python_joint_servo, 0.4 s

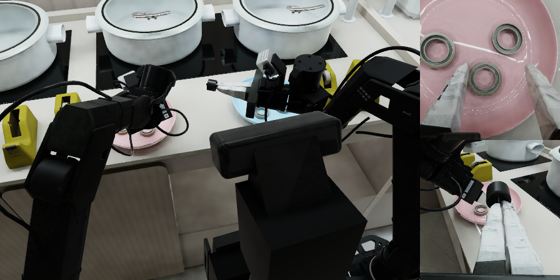R joints 19 115 -43 -73 39 0, 401 -79 171, 52 85 -1, 85 -52 -1, 4. L joints -35 130 -95 15 21 -38, 479 89 45, 69 -1 -73, 14 -98 15, 56. Camera -124 101 658, 61 -18 -77, -28 -96 0
right.servo_j([0.329, 2.002, -0.744, -1.268, 0.673, -0.005])
right.gripper.move(0.004)
left.servo_j([-0.611, 2.276, -1.656, 0.260, 0.371, -0.664])
left.gripper.move(0.056)

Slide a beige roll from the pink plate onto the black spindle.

right.servo_j([0.329, 2.000, -0.744, -1.273, 0.675, -0.005])
right.gripper.move(0.000)
left.servo_j([-0.617, 2.246, -1.557, 0.183, 0.393, -0.517])
